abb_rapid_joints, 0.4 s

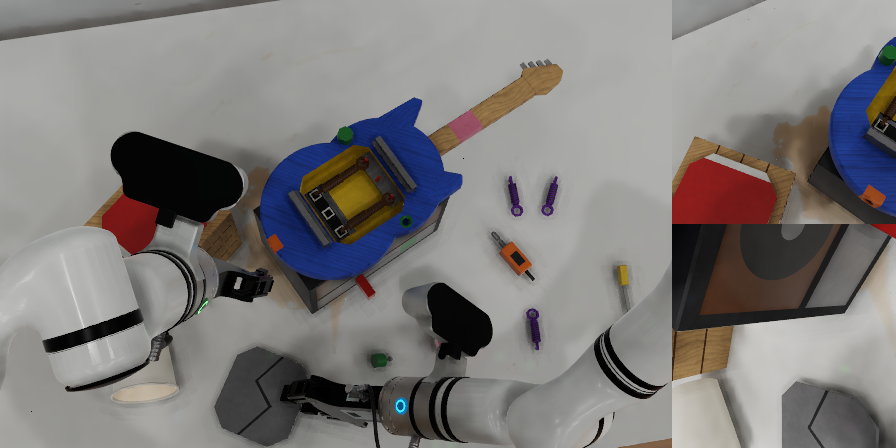R joints 52 100 -18 92 138 35 214, 220 26 26, 27 65 -71, -43 -58 -69, 25. L joints -63 -82 135 111 -59 -76 -54, 339 69 189, 29 -20 -94, -54 -84 1, 62. Camera 109 15 1037, 28 -6 -96, -22 -97 0
T_ROB_R: MoveAbsJ [52.4,99.5,-18.4,91.9,137.7,34.9,214.4], vmax, fine, tool0;
T_ROB_R: g_MoveTo 25.2;
T_ROB_L: MoveAbsJ [-62.6,-81.9,135.0,110.8,-58.6,-76.3,-54.1], vmax, fine, tool0;
T_ROB_L: g_MoveTo 61.6;

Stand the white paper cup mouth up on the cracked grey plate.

T_ROB_R: MoveAbsJ [51.4,90.2,-19.1,102.8,136.4,36.9,211.5], vmax, fine, tool0;
T_ROB_R: g_MoveTo 25.9;
T_ROB_L: MoveAbsJ [-49.0,-80.5,143.4,114.8,-45.9,-76.9,-74.3], vmax, fine, tool0;
T_ROB_L: g_MoveTo 61.9;
